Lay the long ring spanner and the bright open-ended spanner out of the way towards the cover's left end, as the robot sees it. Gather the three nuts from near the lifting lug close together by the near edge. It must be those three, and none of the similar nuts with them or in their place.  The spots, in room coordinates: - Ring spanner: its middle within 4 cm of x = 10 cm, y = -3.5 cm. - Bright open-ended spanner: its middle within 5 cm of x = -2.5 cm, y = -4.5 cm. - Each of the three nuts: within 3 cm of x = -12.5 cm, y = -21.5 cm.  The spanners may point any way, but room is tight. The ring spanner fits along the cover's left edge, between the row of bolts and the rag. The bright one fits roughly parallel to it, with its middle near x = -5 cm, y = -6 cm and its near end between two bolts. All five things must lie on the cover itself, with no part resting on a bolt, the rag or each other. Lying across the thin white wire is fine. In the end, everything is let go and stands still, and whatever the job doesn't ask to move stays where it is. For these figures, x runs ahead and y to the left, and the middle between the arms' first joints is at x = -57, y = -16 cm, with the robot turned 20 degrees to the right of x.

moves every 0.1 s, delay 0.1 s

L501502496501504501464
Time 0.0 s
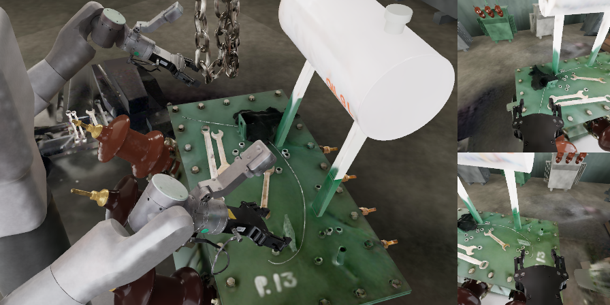C541 R517667390573559536545499411071e410659325 L474670523583556507507502400065e361666478

L502503491502507502464
L503508482504515505475
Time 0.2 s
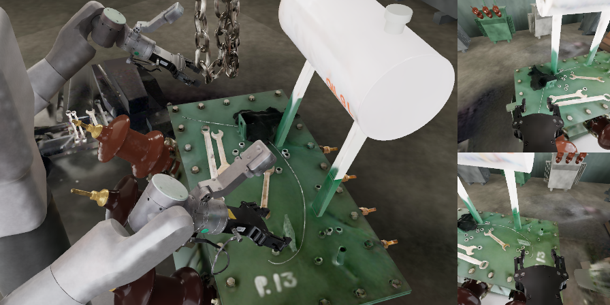C541 R517667390573559536545499411071e410659325 L474670522582556504503503400042e361665480

L505512475505521508493
L506515473507525509500
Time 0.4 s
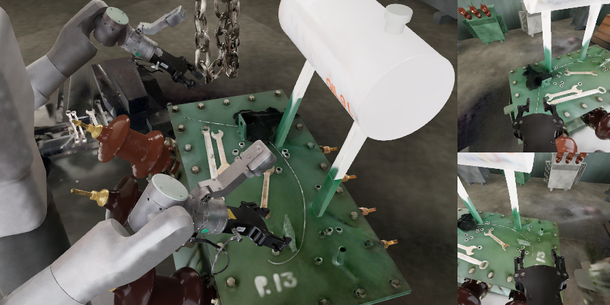C541 R517667390573559536545499411071e410659325 L475673515578562491483507402036e360662488

L507514471507527509500
L506514470507527510500
